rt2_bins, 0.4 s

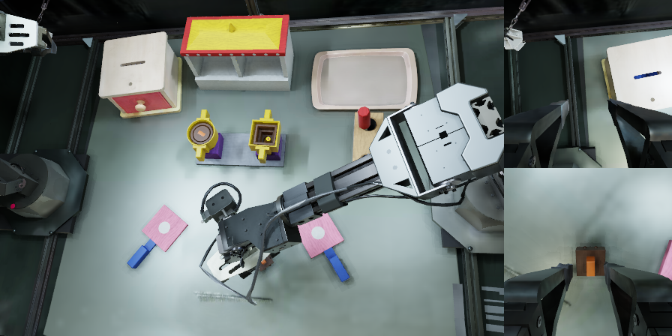R -133 -47 31, 0 0 -100, 60 -80 0, 30. L 235 385 231, 43 -4 -90, -9 -100 0, 44. Camera -241 -192 854, 33 20 -92, 7 -98 -18

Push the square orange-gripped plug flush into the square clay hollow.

0 128 128 128 128 128 128 134 128 128 128 128 128 128 80
